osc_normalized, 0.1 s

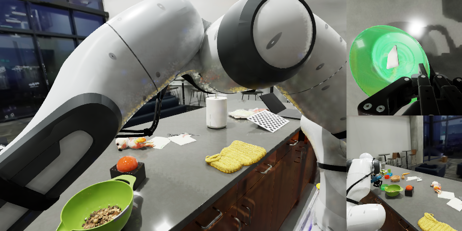R 421 611 30, 25 -13 -96, -89 34 -28, 5. Camera 15 488 410, 73 -64 -23, -67 -74 -7

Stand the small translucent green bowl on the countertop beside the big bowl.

[0.000, 0.000, 0.000, 0.000, 0.000, 0.000, 1.00]
